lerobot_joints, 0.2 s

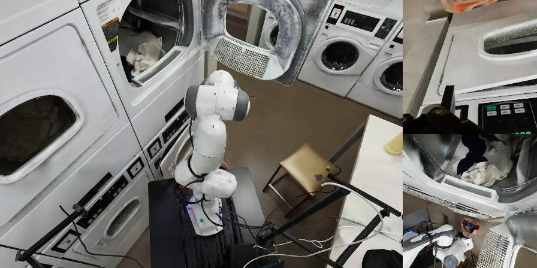R joints -29 13 8 -136 24 159 -77, 521 -185 1193, 24 9 -97, -54 84 -6, 88. Camera -351 84 2283, 56 -11 -82, -19 -98 0
{"j1.pos": -28.6, "j2.pos": 12.8, "j3.pos": 7.9, "j4.pos": -135.9, "j5.pos": 23.7, "j6.pos": 158.6, "j7.pos": -76.8, "grip.pos": 100}

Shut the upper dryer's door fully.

{"j1.pos": -32.6, "j2.pos": 10.1, "j3.pos": 9.3, "j4.pos": -137.6, "j5.pos": 29.5, "j6.pos": 157.5, "j7.pos": -84.3, "grip.pos": 100}
